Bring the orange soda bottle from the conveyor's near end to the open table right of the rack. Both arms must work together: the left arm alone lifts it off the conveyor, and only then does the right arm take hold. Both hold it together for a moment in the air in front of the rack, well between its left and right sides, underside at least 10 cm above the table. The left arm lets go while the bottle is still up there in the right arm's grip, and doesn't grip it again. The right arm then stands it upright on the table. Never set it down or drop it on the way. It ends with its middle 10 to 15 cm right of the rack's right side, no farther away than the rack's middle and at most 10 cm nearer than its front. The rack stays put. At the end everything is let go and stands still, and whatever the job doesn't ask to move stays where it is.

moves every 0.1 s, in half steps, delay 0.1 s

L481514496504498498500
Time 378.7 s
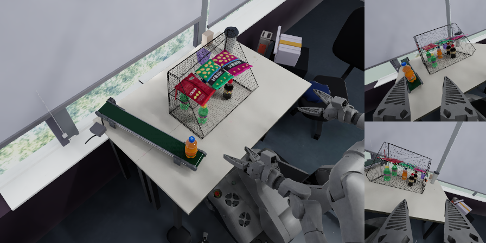C555 R667775479441536573566469569119e747737336 L565776402446539575584528546119e605713259

L459526492508494496500
L432544487513490492500
L420552488517486490500e533558502
L410554491520484490500e532576511
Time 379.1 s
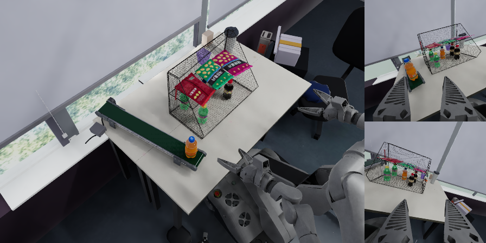C555 R667775479441536573566469569119e747737336 L556783401445536575583521551119e607717260

L402548497524482491500
L403544510524482491500
L405542521522484491500
L423528530516488495500
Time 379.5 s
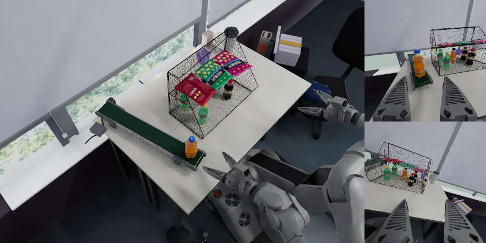C555 R667775479441536573566469569119e747737336 L539794401439530573578506562119e610732264

L438516534512490497500
L465504521507496498500
L484498508
L496502499
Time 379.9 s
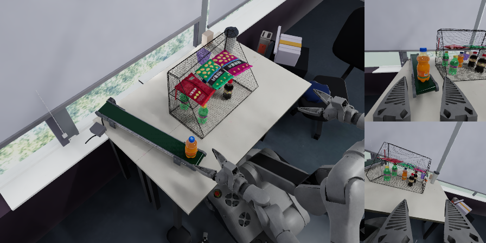C555 R667775479441536573566469569119e747737336 L530797406436526572575499566119e607741270

L498504499
L498506499
L498506499
hold
hold
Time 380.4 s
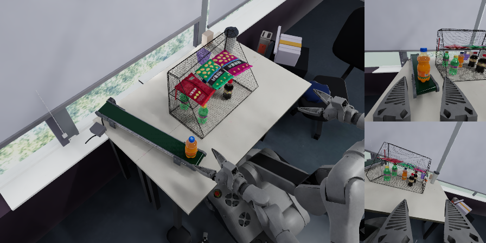C555 R667775479441536573566469569119e747737336 L529797406436526572575499566119e607742270

hold
L483508517
L465512531
L447514548
L442516559
L443512557
